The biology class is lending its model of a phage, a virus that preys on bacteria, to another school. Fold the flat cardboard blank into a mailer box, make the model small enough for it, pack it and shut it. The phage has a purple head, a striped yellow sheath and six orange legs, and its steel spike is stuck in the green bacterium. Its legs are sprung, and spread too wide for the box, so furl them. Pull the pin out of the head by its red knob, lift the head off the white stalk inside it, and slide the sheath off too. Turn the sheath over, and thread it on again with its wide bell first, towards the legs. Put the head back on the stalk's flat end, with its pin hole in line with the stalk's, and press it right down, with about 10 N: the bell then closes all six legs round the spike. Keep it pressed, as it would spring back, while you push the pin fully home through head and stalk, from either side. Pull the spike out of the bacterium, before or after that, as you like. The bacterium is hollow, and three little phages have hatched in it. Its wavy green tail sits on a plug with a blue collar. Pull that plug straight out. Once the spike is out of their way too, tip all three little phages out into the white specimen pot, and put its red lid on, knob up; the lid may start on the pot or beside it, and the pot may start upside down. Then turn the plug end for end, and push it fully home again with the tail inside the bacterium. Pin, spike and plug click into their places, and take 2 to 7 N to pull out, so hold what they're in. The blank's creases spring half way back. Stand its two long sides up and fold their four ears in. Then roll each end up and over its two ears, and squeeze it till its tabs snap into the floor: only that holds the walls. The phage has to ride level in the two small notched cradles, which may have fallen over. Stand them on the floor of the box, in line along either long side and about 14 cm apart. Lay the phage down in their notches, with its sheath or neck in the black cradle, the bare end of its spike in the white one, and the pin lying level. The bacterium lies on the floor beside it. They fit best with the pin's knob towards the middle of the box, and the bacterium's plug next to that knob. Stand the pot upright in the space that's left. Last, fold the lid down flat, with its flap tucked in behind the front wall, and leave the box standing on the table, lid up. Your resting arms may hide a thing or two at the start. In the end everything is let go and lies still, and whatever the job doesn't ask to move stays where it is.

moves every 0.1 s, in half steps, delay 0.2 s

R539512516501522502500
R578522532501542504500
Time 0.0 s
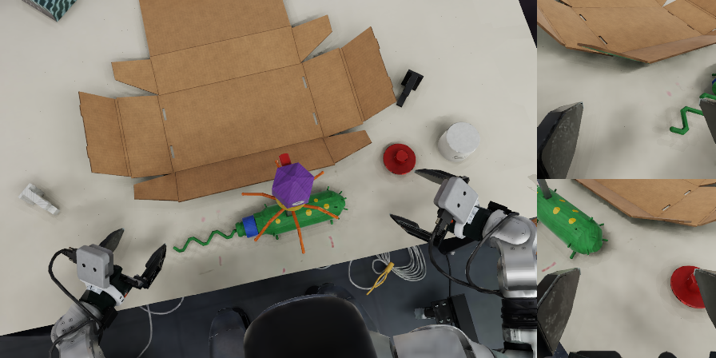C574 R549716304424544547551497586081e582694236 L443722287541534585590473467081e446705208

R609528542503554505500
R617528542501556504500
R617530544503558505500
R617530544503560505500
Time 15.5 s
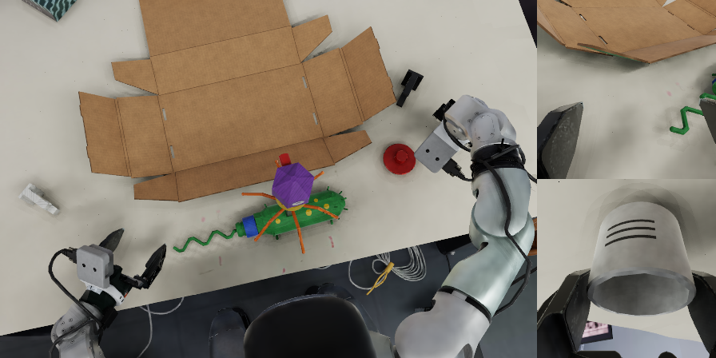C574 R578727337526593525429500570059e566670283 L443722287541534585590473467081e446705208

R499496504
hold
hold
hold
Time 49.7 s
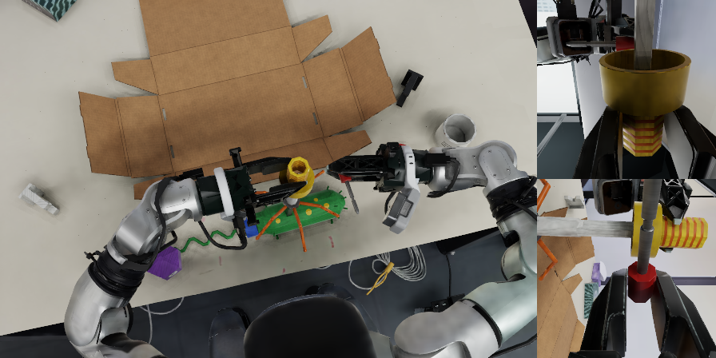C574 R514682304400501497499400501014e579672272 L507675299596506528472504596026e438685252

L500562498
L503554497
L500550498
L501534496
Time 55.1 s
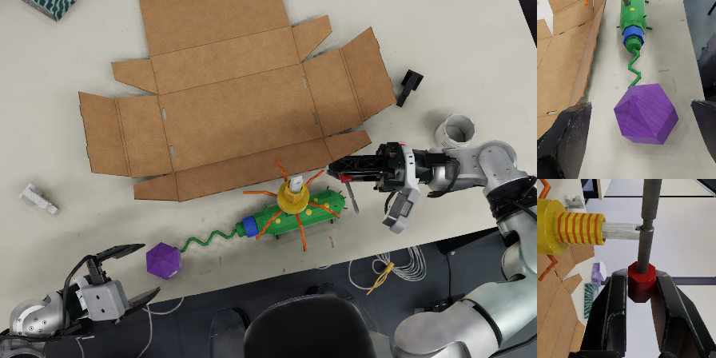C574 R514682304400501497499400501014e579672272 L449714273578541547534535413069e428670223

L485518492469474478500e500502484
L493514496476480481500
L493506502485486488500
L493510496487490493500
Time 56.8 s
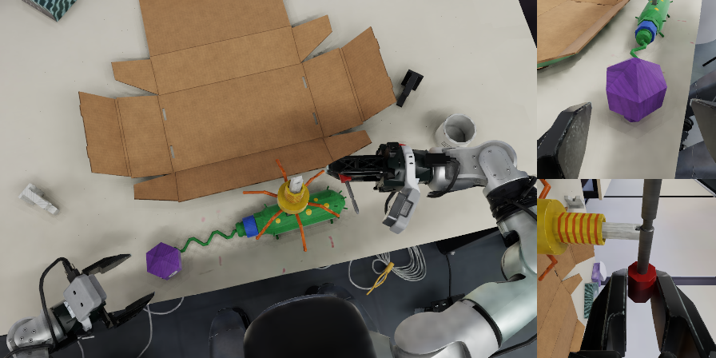C574 R514682304400501497499400501014e579672272 L444720272576534556560500420069e428675222

L548530529
L536518520
L528512513
L515506506498502500460
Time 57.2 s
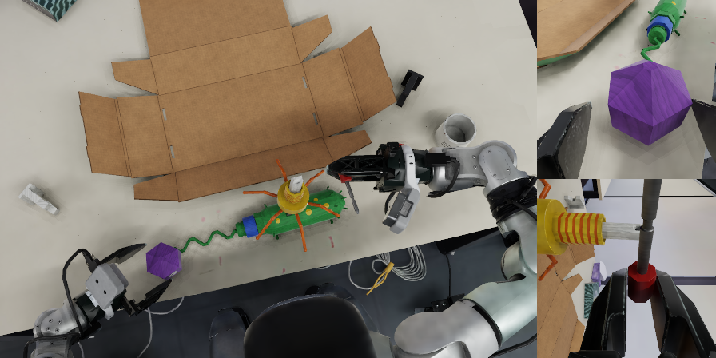C574 R514682304400501497499400501014e579672272 L450725278573535559563500423069e428677223

L511504505500504500460
L508502502500504500460
L508502502500502500460
L508500502500502500460
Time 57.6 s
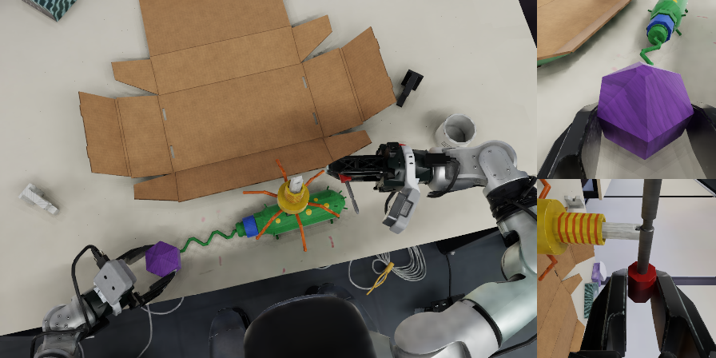C574 R514682304400501497499400501014e579672272 L452726279573535559563500422052e428677224

L506502501500502500460
L506464501500506500490
L508426502500508500490
L532390510500514498490
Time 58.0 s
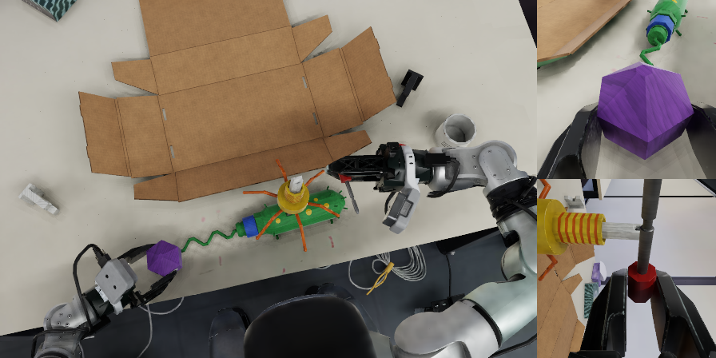C574 R514682304400501497499400501014e579672272 L452725279573536559563500422052e428676224

L554380524499518496490
L573382531499520496490
L583390531497518495490
L588392535497516497490
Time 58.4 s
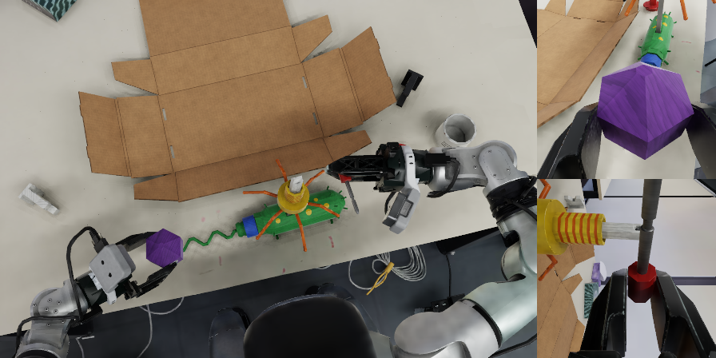C574 R514682304400501497499400501014e579672272 L457708282577537552556501417052e428665222

L590394537497516497490
L592398538496516499490
L592402536496516499490
L592402538498514500490
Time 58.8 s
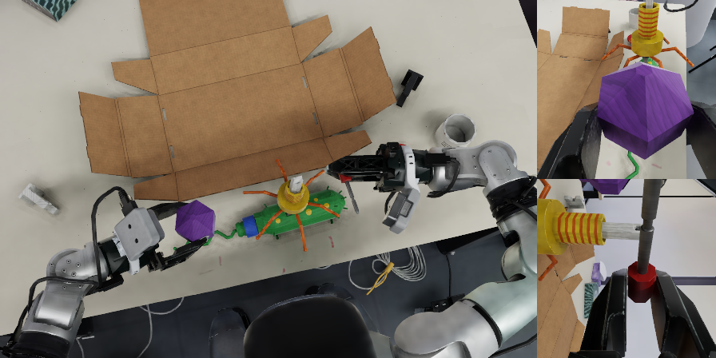C574 R514682304400501497499400501014e579672272 L472689288582537543547500412052e429660224

L590404537498514500490
L590404537496516499490e529494613
L587404539496516499490e548480613
L569436530499508498490
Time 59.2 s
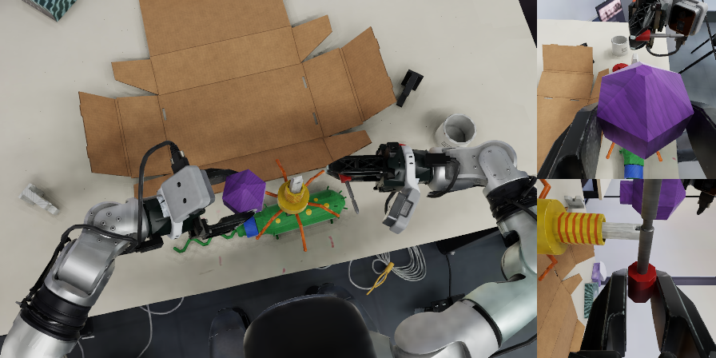C574 R514682304400501497499400501014e579672272 L490673295587538532535499406052e430661238

L545468524
L531492516
L527490507
L523488506
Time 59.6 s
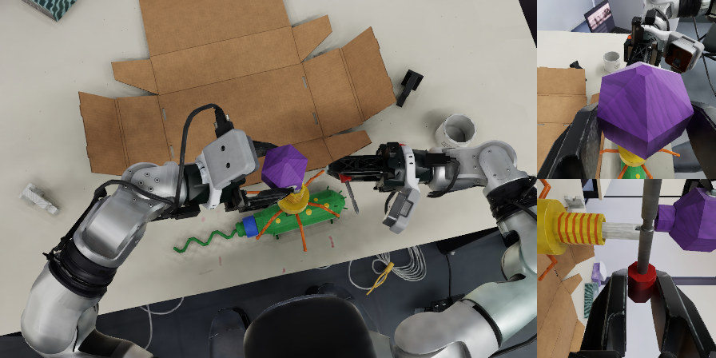C574 R514682304400501497499400501014e579672272 L501666300588540527531497405052e436659252

L522488503
L524488502
L522486503
L524486504505502497490
